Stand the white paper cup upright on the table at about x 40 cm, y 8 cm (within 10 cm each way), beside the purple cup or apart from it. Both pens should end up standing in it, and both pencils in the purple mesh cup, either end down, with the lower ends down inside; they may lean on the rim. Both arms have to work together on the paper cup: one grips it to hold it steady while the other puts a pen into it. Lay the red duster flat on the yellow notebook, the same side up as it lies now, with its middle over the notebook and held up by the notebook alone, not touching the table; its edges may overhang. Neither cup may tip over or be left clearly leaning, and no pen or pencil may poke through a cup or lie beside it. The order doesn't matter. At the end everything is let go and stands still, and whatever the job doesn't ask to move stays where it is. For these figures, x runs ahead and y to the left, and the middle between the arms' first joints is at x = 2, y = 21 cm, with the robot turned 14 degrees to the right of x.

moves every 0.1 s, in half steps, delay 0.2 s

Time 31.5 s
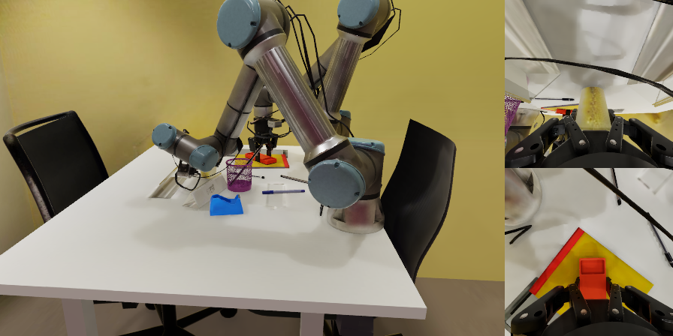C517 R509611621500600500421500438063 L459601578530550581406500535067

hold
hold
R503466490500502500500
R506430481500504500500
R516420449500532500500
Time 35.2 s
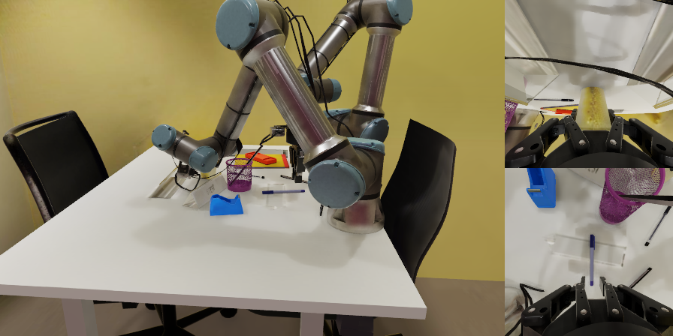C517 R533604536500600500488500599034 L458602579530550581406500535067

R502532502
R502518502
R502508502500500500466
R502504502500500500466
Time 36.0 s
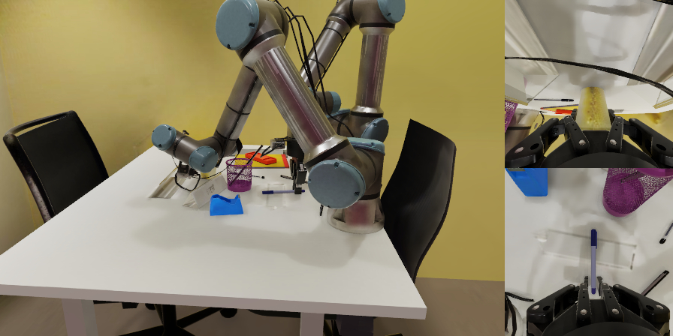C517 R534613536500600500489500599015 L458602579530550581406500535067

R502502502500500500492
R502502502500500500492
hold
hold
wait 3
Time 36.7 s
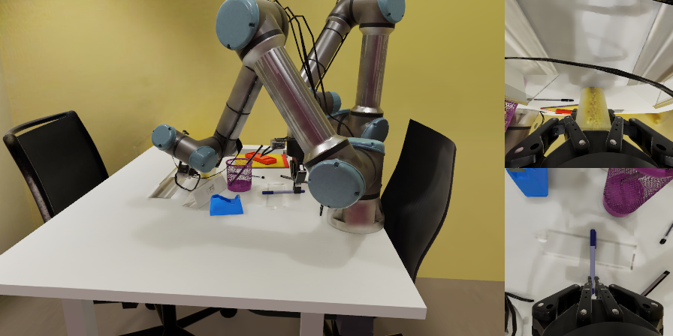C517 R534613536500600500489500599008 L458602579530550581406500535067

hold
R502494502
R502488502
R502454502
R500424500
R500418500
R500424500
R500446500
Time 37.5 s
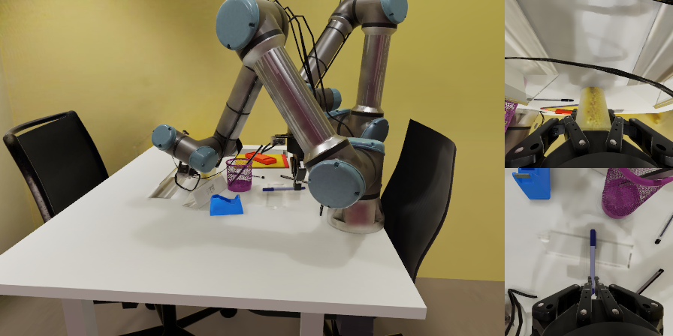C517 R534609536500600500489500599008 L458602579530550581406500535067

R500466500
R500480500
R500490500
R500496500
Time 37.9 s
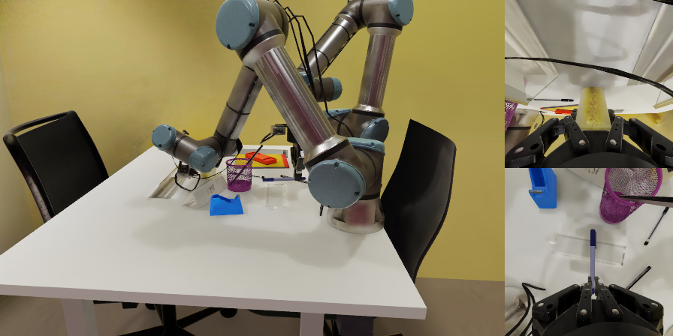C517 R534601536500600500489500599008 L458602579530550581406500535067

hold
hold
hold
hold
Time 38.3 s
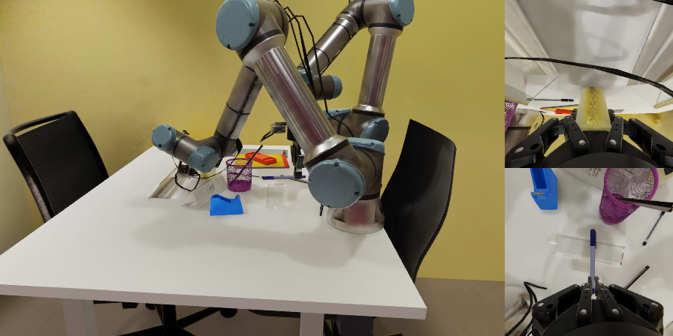C517 R534600536500600500489500599008 L458602579530550581406500535067

R504474530493510483492
R509448557483520465492
R495414589471532444492
R479390610462542427492
R441374615455548415492
R409366616448554408492
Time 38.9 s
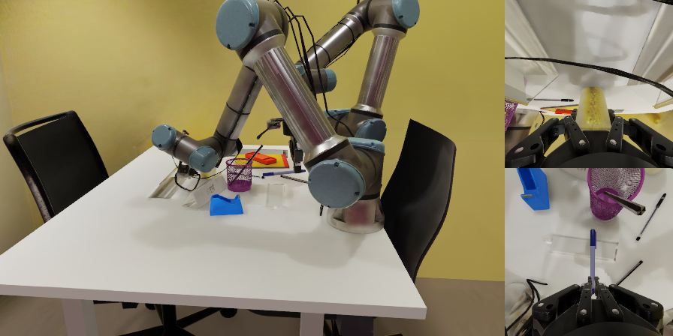C517 R534595542512599494496506600008 L458602579530550581406500535067

R370366605446556406492
R340368598446558406492
R317378587448556410492
R300388579451552414492
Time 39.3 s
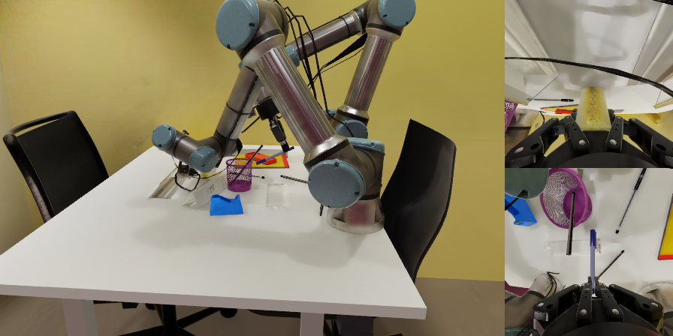C517 R524581556544585471522521595008 L458602579530550581406500535067

R291400572453550418492
R285408564455546419492
R288422558460544425492
R292432551462540429492
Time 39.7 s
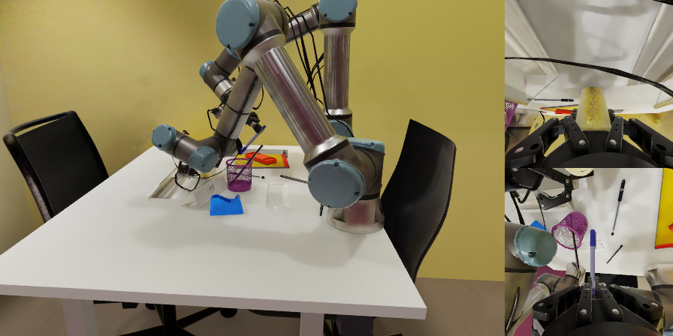C517 R502567565561556444551526582008 L458602579530550581406500535067

R321468541471532444492
R350498533478524458492
R394548523488514475492
R431584514493508487492
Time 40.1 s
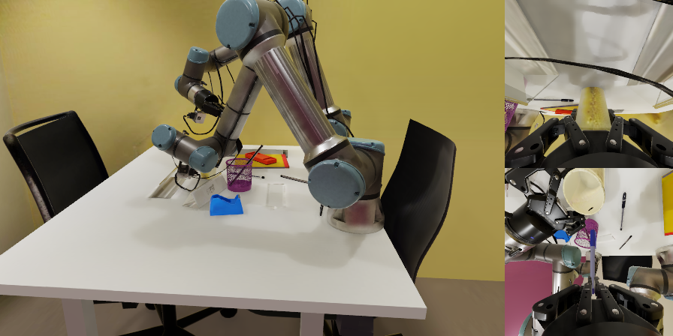C517 R477558571563528427570520568008 L458602579530550581406500535067

R455606510496504494492
R466618507
R472612506
R476602506
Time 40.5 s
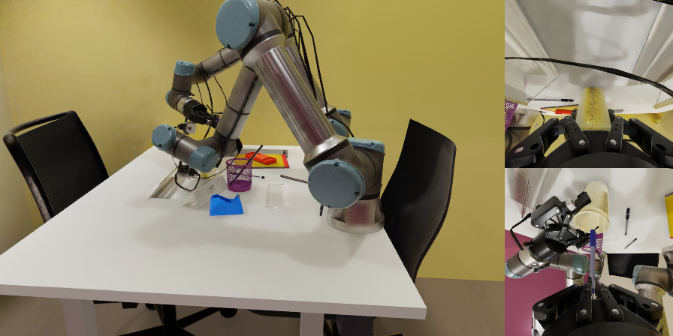C517 R467566573561520423575517564008 L458602579530550581406500535067

R484576503
R490552503
R494530500
R498516500
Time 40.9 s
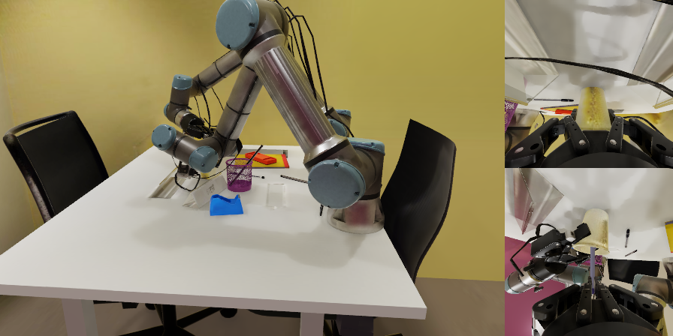C517 R464578574561520423575517564008 L458602579530550581406500535067

R500508500
R500504500
hold
R500500500500500498526
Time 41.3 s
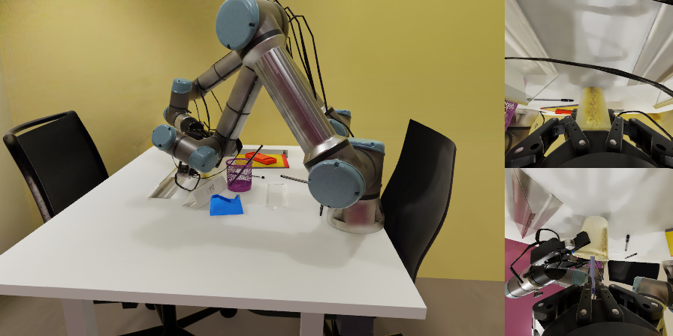C517 R463581574561520423575517564008 L458602579530550581406500535067

R500500500500500498526
R490474519502500500526
R481450536502500502526
R497428540517496517517
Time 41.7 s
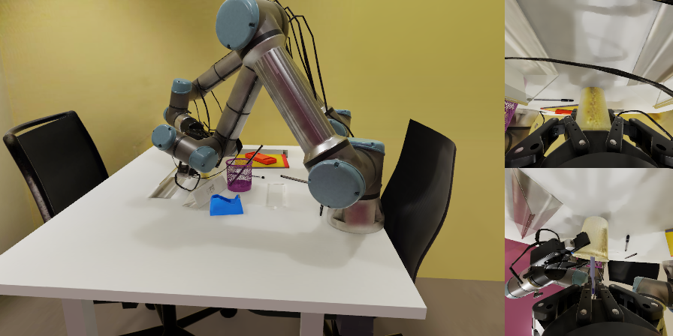C517 R463581574561520423575517564012 L458602579530550581406500535067

R517412539531490534500
R560420519551486554500
R594434500566482571500
R619470488577478582500
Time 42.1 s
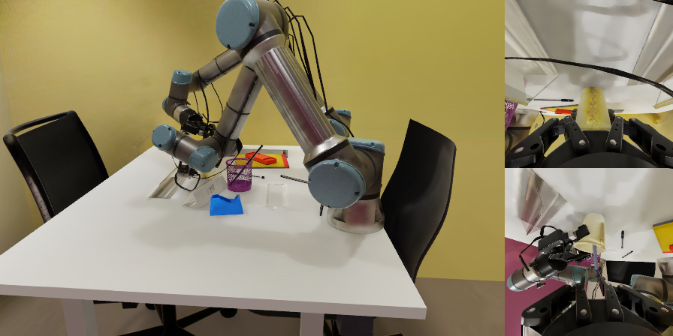C517 R463574578561528425573518566034 L458602579530550581406500535067

R633502483582478590500
R637546483584478591500
R635580485584478593500
R631616485582478592500
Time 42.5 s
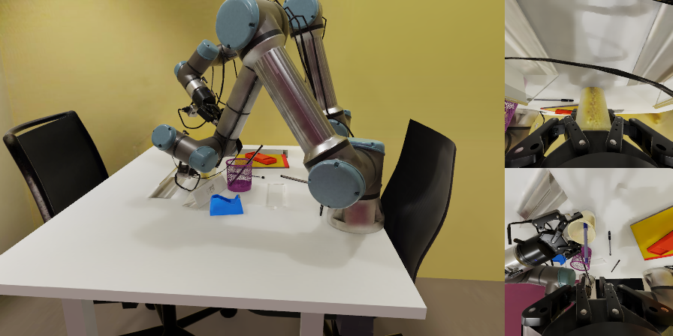C517 R476569577552565445561518577033 L458602579530550581406500535067

R627642487580478590500
R613650489571482580500
R600650492562484571500
R570612494544490549500
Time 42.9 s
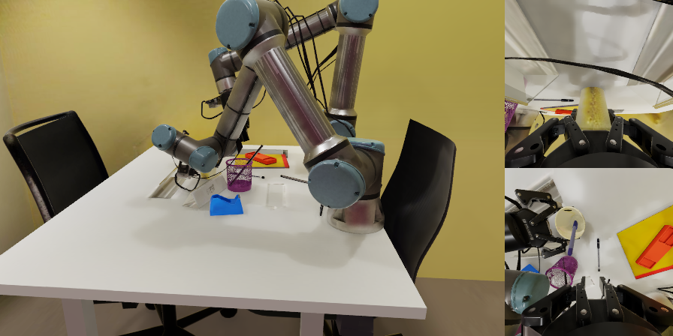C517 R492582575525594477547509588033 L458602579530550581406500535067

R544572498527494532500
R524540500513496517500
R512518501507498507500
R506508501
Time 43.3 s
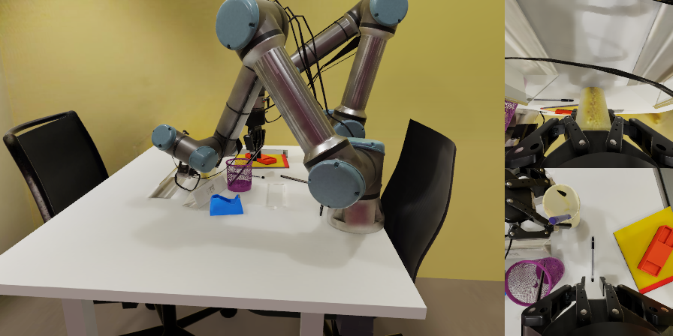C517 R501596574503600498541501591033 L458602579530550581406500535067

R504504502
hold
R502538500
R504572498
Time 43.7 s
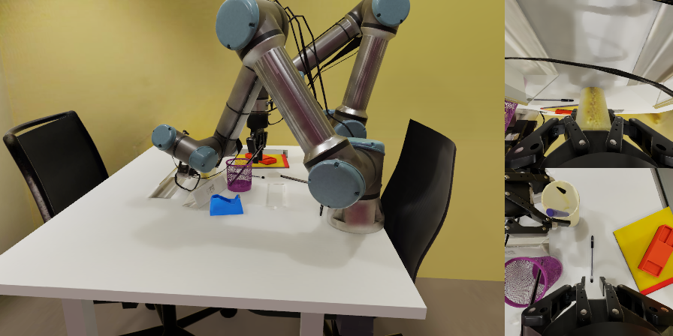C517 R502598574500600500540500592033 L458602579530550581406500535067

R504594498
R504604498500502500500
R504580498
R504556500
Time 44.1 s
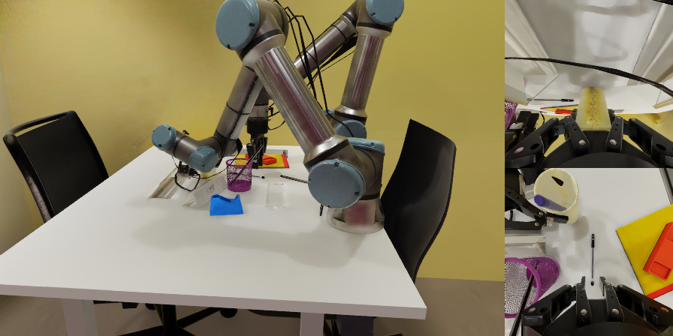C517 R502604574500600500540500592033 L458602579530550581406500535067

R502532500
R502518500
R502510500500500500466
R502504500500500500466
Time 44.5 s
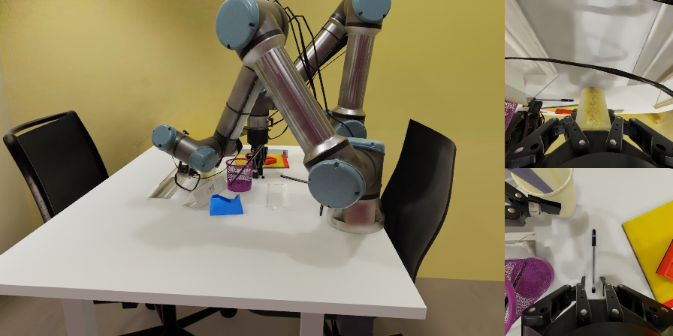C517 R502612574500600500541500591033 L458602579530550581406500535067

R502502500500500500466
hold
R504496500500500498479
R500500500500500500492
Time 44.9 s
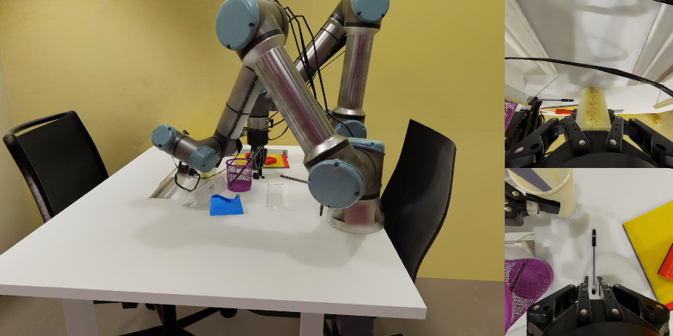C517 R502613574500600500541500591014 L458602579530550581406500535067

R500500500500500500492
R500500500500500500492
hold
hold
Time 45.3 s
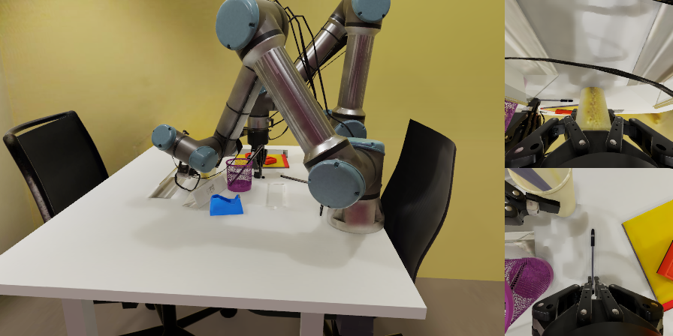C517 R502612574500600500541500591008 L458602579530550581406500535067

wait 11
R498498500
R500478502
R504456504
R504432506
R507414507
R504430506
R502448504
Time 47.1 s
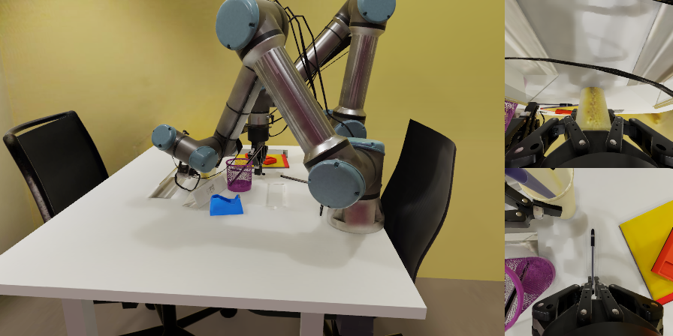C517 R503608574500600500541500591008 L458602579530550581406500535067

R502470502
R500484502
R500492500
hold
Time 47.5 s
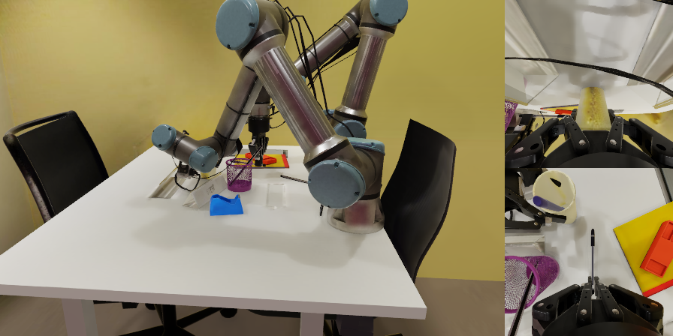C517 R503601574500600500541500591008 L458602579530550581406500535067

hold
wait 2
R486462499491500487492
R474422498482502475492
R456372498468502456492
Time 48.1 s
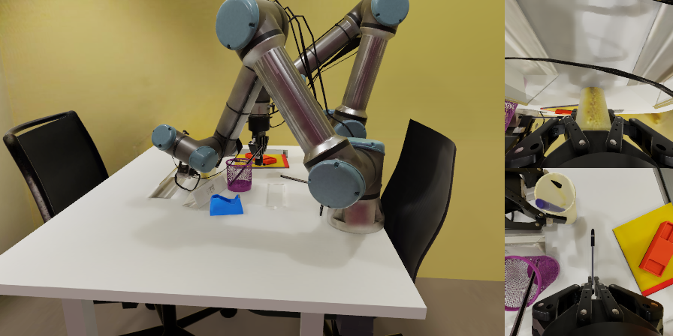C517 R503600574500600500541500591008 L458602579530550581406500535067

R442332497459502441492
R429308496448502428492
R419292497441504417492
R409300497434504409492
